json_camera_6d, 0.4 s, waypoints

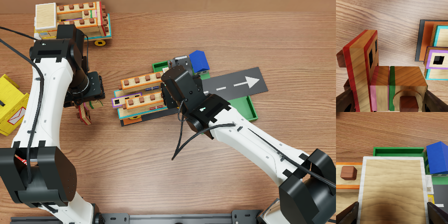R 28 -83 817, -17 -42 89, 97 -23 8, 63. L -223 -34 792, 0 34 94, 97 -24 9, 63. Camera 899, 0 -34 -94
{"right": {"position": [0.028, -0.083, 0.817], "rotation": [-0.175, -0.879, -0.443, 0.970, -0.231, 0.076], "gripper": 0.063}, "left": {"position": [-0.223, -0.034, 0.792], "rotation": [-0.257, -0.910, 0.325, 0.966, -0.242, 0.088], "gripper": 0.063}}

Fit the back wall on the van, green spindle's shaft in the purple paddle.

{"right": {"position": [0.012, -0.083, 0.815], "rotation": [-0.176, -0.879, -0.443, 0.968, -0.237, 0.085], "gripper": 0.022}, "left": {"position": [-0.224, -0.034, 0.792], "rotation": [-0.256, -0.910, 0.326, 0.967, -0.240, 0.088], "gripper": 0.023}}
